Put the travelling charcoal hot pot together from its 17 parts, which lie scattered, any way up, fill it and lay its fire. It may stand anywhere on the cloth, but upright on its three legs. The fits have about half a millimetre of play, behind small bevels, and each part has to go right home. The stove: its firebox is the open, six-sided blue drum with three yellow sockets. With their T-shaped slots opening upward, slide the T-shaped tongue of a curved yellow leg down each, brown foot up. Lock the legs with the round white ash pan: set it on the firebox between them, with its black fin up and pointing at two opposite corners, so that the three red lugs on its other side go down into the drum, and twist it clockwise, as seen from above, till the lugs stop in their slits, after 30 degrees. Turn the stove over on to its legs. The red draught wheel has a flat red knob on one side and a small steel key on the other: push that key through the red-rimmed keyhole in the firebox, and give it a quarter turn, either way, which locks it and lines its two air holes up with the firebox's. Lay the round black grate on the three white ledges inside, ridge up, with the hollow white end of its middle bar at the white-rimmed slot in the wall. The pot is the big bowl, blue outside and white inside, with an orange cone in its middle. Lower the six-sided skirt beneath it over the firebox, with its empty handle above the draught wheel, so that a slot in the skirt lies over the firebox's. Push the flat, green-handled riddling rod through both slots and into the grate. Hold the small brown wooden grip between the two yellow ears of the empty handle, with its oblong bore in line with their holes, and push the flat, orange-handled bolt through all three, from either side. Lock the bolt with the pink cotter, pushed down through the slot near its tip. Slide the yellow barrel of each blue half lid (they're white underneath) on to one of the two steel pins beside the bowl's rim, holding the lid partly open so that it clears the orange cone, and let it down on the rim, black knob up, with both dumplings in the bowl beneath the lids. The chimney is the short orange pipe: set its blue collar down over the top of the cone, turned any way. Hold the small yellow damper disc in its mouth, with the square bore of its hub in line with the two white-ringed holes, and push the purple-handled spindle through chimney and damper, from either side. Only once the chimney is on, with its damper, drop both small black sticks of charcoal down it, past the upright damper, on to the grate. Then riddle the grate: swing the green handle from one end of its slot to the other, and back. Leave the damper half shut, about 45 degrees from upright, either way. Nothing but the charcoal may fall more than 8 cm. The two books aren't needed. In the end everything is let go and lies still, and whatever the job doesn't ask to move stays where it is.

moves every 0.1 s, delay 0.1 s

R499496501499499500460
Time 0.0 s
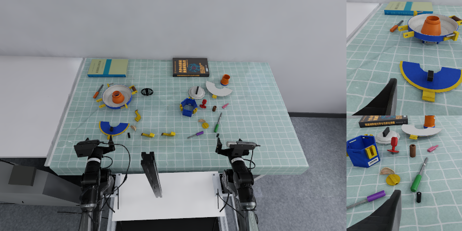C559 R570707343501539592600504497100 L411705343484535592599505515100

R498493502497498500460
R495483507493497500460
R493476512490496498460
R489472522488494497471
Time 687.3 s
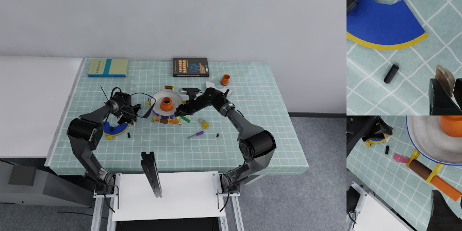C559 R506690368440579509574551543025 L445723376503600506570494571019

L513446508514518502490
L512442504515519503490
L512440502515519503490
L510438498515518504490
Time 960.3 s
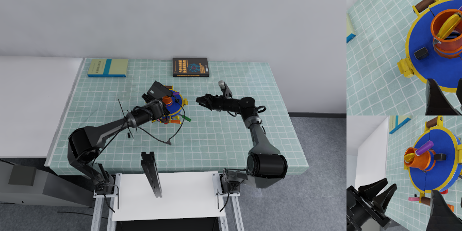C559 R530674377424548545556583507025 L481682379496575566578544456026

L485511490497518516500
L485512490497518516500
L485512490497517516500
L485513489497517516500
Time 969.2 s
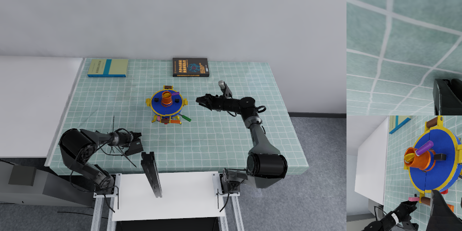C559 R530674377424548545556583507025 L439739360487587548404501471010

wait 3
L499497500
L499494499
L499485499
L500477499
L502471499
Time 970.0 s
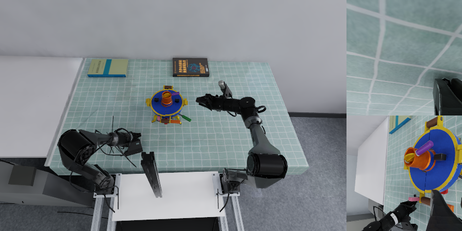C559 R530674377424548545556583507025 L438738359485587547404499472010

L503470498
L503476498
L502481499
L502487500
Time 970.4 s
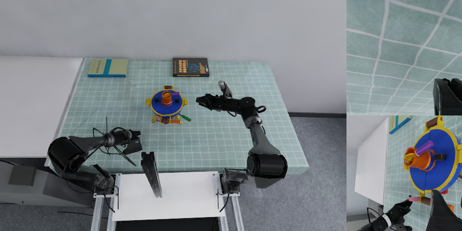C559 R530674377424548545556583507025 L438731358485587547404499472010

L502490501
L503493502
L503493502
L503493503
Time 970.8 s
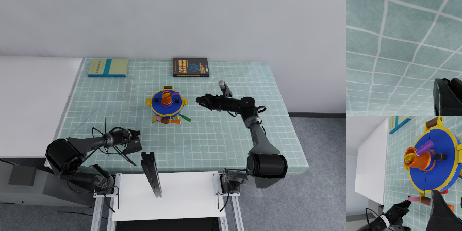C559 R530674377424548545556583507025 L438729357485587547404498472010

L503494503
L502494503
L502494503
L502494503
L502494503
L502494503
L502494502
L501496501
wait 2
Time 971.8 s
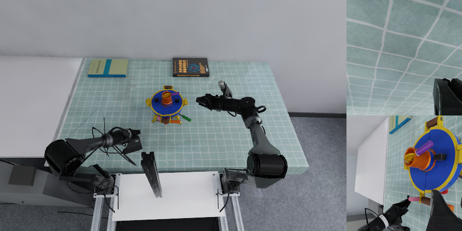C559 R530674377424548545556583507025 L439728358486587548404500472010

hold
L501496500501498499492
L502494499502496497491
L504488497504492494491
L505483494506488492491
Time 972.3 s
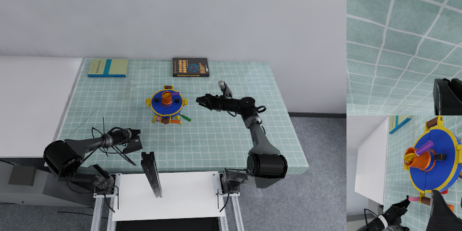C559 R530674377424548545556583507025 L439727358486586549405502470010

L506478492507484489491
L506476491507482487491
L505476489507482486492
L504477488507482485492
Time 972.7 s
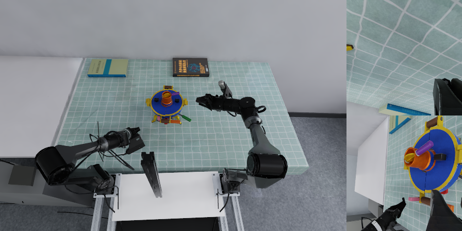C559 R530674377424548545556583507025 L441719356488583554412515456010

L504479489507482485492
L504479491506481484492
L507481497506481484492
L509482502506482484492
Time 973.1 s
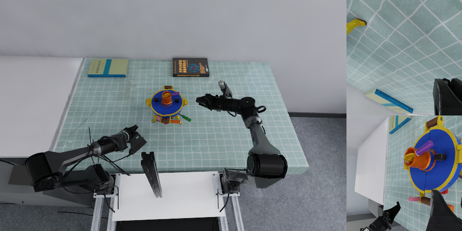C559 R530674377424548545556583507025 L443712352490581558426533442010

L512483508506483483492
L514483511507483483492
L515483513507483483491
L515483514507483483492
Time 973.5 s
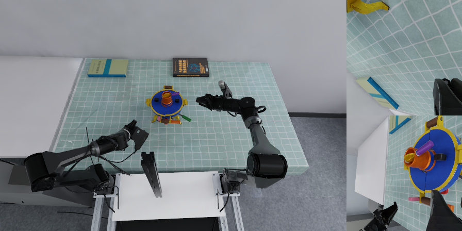C559 R530674377424548545556583507025 L447706354494579561447549431010

L515484515506484484492
L515485514506484484492
L515486514506485484492
L515486514506485484492
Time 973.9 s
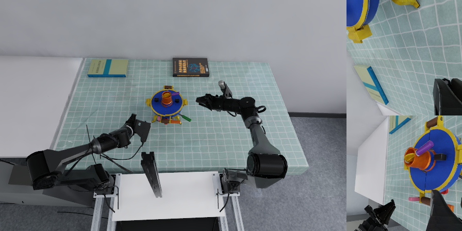C559 R530674377424548545556583507025 L451701358497575566471562427010

L516485514506485484492
L516485514506485483492
L516485513505485483492
L515485513505485483492
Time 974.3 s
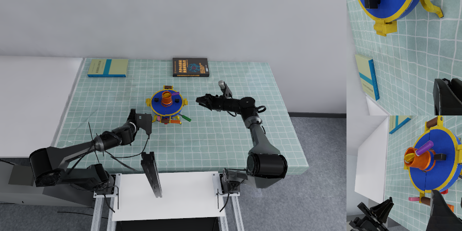C559 R530674377424548545556583507025 L456695362499572570496570428010

L516485513505486482492
L516485513505486482492
L511490509504491488492
L507496506502495494492
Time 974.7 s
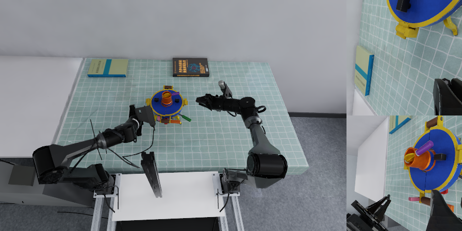C559 R530674377424548545556583507025 L460690366502568573522571433010

L504500503
L503501503
L503501502
L503501502
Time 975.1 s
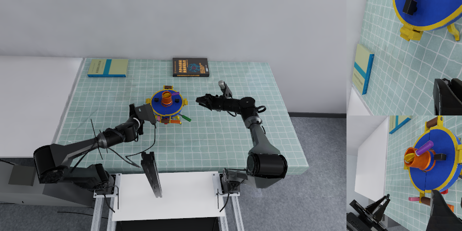C559 R530674377424548545556583507025 L461689366502568573526571434010

L503501503
L503501503
L503501503
L503501502
L503501502
L502501502
L502500502
L502500502
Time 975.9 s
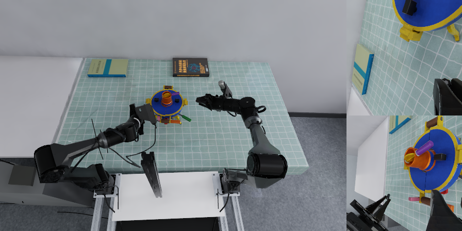C559 R530674377424548545556583507025 L461690366502568573526571434010

L502500502
L502500502
L502500502
hold
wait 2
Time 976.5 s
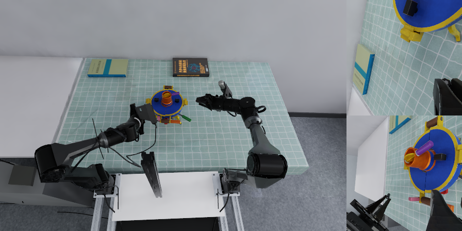C559 R530674377424548545556583507025 L461690367501568574526571435010

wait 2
L504495503501496494492
L509489506503492488492
L512485508504488483492
L513484509504487481492
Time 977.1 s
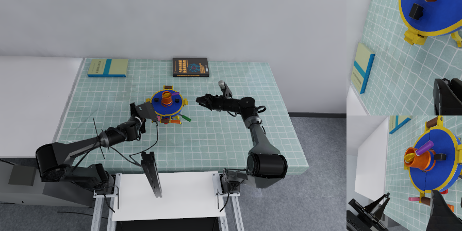C559 R530674377424548545556583507025 L463688368503566575535570438010

L512484509503487480492
L512484509503487480492
L512484508503488480492
L512484508503488480492
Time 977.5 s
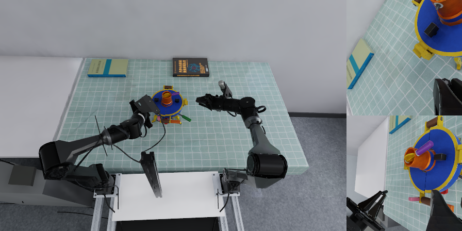C559 R530674377424548545556583507025 L468682371505562578559562447010

L515484510503488480492
L517485512503488480492
L520486516502489479492
L523487520502489479492
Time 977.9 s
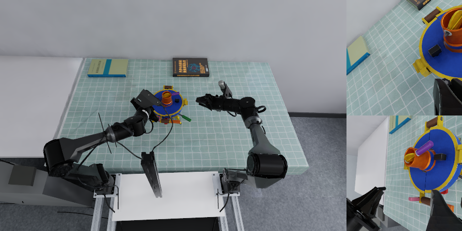C559 R530674377424548545556583507025 L473677375507558581578548459010

L526489523502489479492
L528490525503490478492
L528491527503490478492
L527491526502491478492
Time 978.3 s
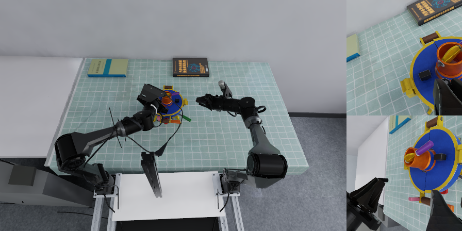C559 R530674377424548545556583507025 L482674382509554584591529471010

L519494518501494485492
L516496516501495487491
L514497516501496488491
L514497516502496488491
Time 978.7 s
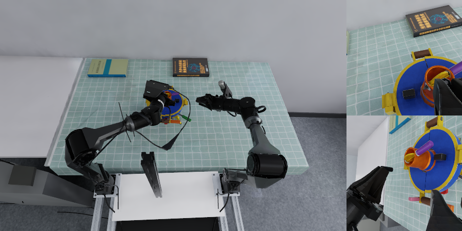C559 R530674377424548545556583507025 L489673388511551585597512480010

L512501513501497490491
L509503511501498492491
L507504509501498493491
L504504506501499496491
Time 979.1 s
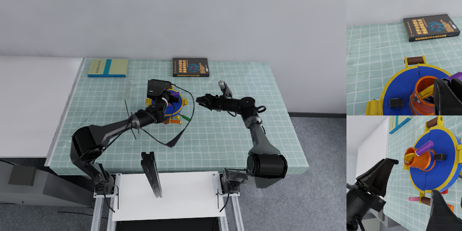C559 R530674377424548545556583507025 L493674392512549586599503484010

L502505504
L500506502
L499506502
L499507501
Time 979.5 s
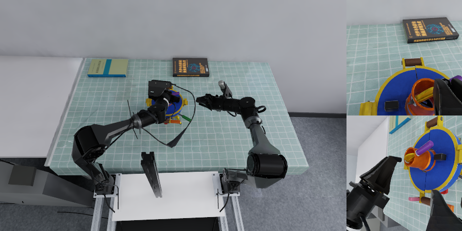C559 R530674377424548545556583507025 L494675393513548587599500486010

L499508501
L499506501
L499505501
L498504501
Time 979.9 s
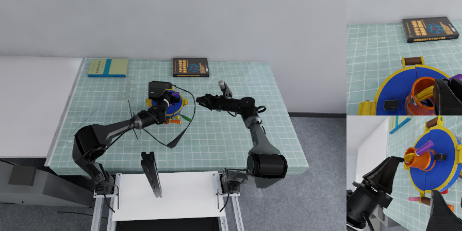C559 R530674377424548545556583507025 L494676393513548587599500486010

L498503501
L498503501
L498503501
L498503501
L498503500
L499503500
L498503501
L498502501
L498502501
L498502501
L498503501
L498503501
L499504500
L499504500
L499505500
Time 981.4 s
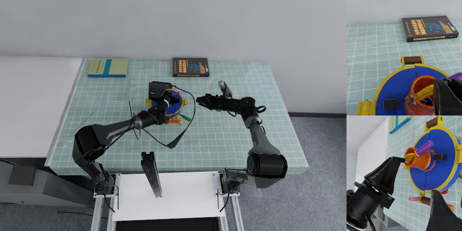C559 R530674377424548545556583507025 L494677393513548587599500485010

L499505500499501500491
L499506501
L500506500
L500507500
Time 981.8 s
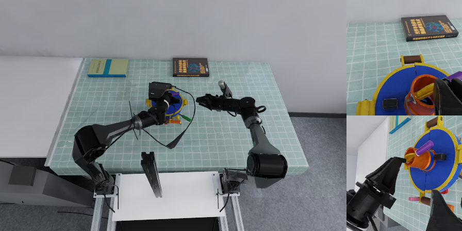C559 R530674377424548545556583507025 L494678393514548587599499485010

L499507500
L499507501
L499506501
L499505500
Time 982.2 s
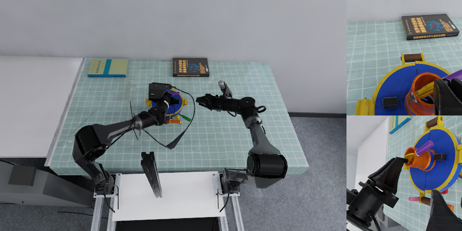C559 R530674377424548545556583507025 L494679393514548586599499485010

L499504500500501500491
L499503500
L499503500
hold
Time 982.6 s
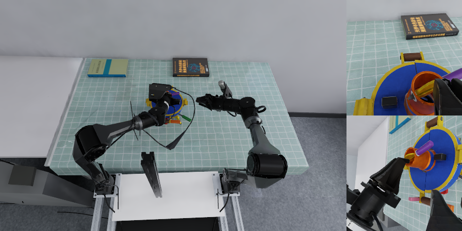C559 R530674377424548545556583507025 L494680393514548586599499484010

L499502500
hold
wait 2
L498501501
hold
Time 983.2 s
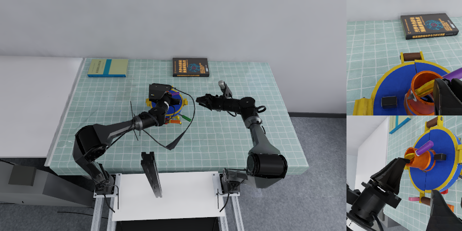C559 R530674377424548545556583507025 L494680393514548586599499484010

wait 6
L500500500
L499500500
L499502500
L499503500
